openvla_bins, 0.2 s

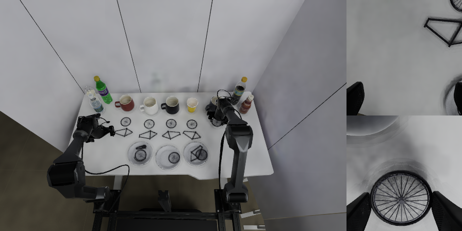R 275 38 1189, 3 46 89, 94 29 -18, 66. L -378 114 1019, -4 37 93, 95 -27 15, 99. Camera 1077, -1 -51 -86

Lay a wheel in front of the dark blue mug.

129 130 132 128 128 128 157 128 128 128 128 128 128 254
